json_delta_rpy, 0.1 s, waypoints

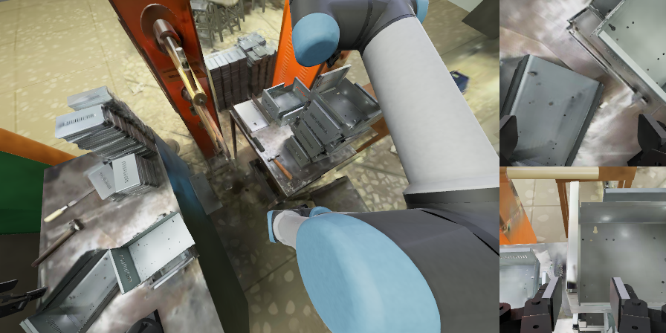R 444 -670 489, -7 -65 -75, -99 10 0, 36. L 328 410 326, 0 -2 -100, -66 -75 1, 85. Camera 151 -182 792, 31 -20 -93, -53 -85 0

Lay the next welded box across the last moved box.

{"right": {"position": {"x": 0.6, "y": -1.2, "z": -2.9}, "rotation": {"roll": 0.2, "pitch": 0.2, "yaw": -0.1}, "grip": 0.43}, "left": {"position": {"x": 0.0, "y": 0.0, "z": -0.1}}}
